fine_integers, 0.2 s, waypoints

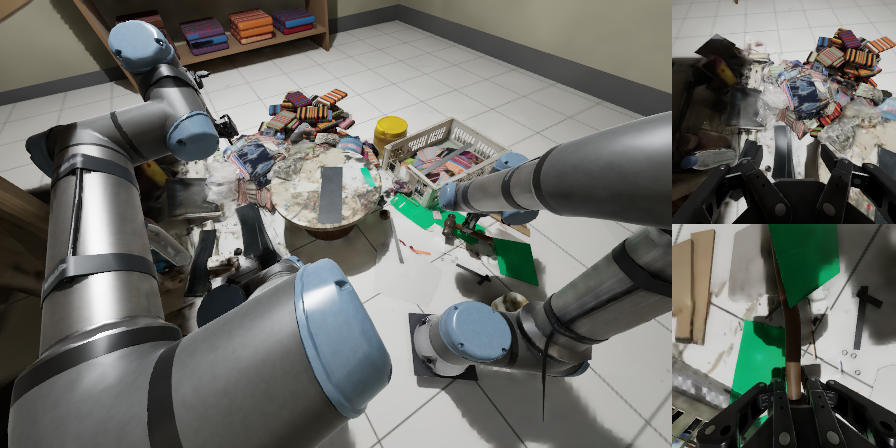R 403 -431 -160, -1 1 -100, -90 43 1, 26. L 398 380 191, 42 23 -88, 46 -89 -1, 88. Camera -116 -13 578, 57 8 -82, 8 -100 -4
40336,-43068,-15959,16730,-26576,-148,2569,39816,38003,19080,-28448,-6833,-7246,8753

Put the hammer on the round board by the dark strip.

40621,-42812,-15754,16772,-26586,-112,31,39832,37909,19144,-28476,-6787,-7249,8758
